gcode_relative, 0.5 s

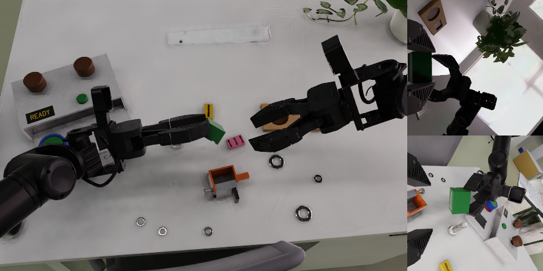R 469 -92 153, -1 85 -53, 89 -22 -39, 67. L 488 10 168, 11 -99 5, -72 -4 69, 48. Camera 147 37 767, 47 -4 -88, -8 -100 0

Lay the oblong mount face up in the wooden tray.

T1 G91 G1 X20.1 Y22.2 Z7.3 A12.8 B9.3 C-10.7 S68.2
T2 G91 G1 X45.0 Y31.3 Z3.9 A-7.6 B13.6 C11.9 S2.6
